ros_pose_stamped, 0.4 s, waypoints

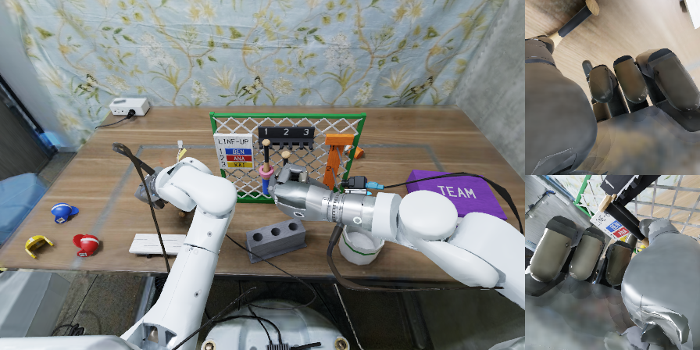R 435 -16 210, 98 22 0, 22 -98 0, 6, tips -46 -152 231, -47 -167 231, -22 -139 139, -2 -145 134, 13 -153 126. L 499 266 57, 23 -21 -95, 17 97 -18, 41, tips -55 145 219, -56 199 220, -21 151 135, -3 156 125, 14 163 110. Camera 24 20 630, 69 2 -73, 1 -100 -2
right_pose: {position: {x: 0.4355, y: -0.0159, z: 0.2103}, orientation: {x: -0.701, y: -0.078, z: -0.704, w: 0.078}}
right_gripper: {position: 0.0060}
right_thumb: {thumb_x: -0.0463, thumb_y: -0.1521, thumb_z: 0.2308}
right_index: {index_x: -0.0467, index_y: -0.1670, index_z: 0.2312}
right_middle: {middle_x: -0.0215, middle_y: -0.1393, middle_z: 0.1393}
right_ring: {ring_x: -0.0021, ring_y: -0.1449, ring_z: 0.1336}
right_little: {little_x: 0.0128, little_y: -0.1531, little_z: 0.1264}
left_pose: {position: {x: 0.4991, y: 0.2662, z: 0.0569}, orientation: {x: 0.072, y: 0.985, z: -0.099, w: 0.123}}
left_gripper: {position: 0.0409}
left_thumb: {thumb_x: -0.0549, thumb_y: 0.1451, thumb_z: 0.2187}
left_index: {index_x: -0.0558, index_y: 0.1988, index_z: 0.2198}
left_middle: {middle_x: -0.0207, middle_y: 0.1505, middle_z: 0.1354}
left_ring: {ring_x: -0.0028, ring_y: 0.1560, ring_z: 0.1253}
left_little: {little_x: 0.0144, little_y: 0.1631, little_z: 0.1098}

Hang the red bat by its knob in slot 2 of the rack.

right_pose: {position: {x: 0.4634, y: -0.0176, z: 0.2074}, orientation: {x: -0.701, y: -0.065, z: -0.705, w: 0.086}}
right_gripper: {position: 0.0000}
right_thumb: {thumb_x: -0.0465, thumb_y: -0.1515, thumb_z: 0.2311}
right_index: {index_x: -0.0466, index_y: -0.1669, index_z: 0.2311}
left_pose: {position: {x: 0.4991, y: 0.2662, z: 0.0569}, orientation: {x: 0.072, y: 0.985, z: -0.100, w: 0.122}}
left_gripper: {position: 0.0432}
left_thumb: {thumb_x: -0.0549, thumb_y: 0.1454, thumb_z: 0.2187}
left_index: {index_x: -0.0556, index_y: 0.1984, index_z: 0.2198}
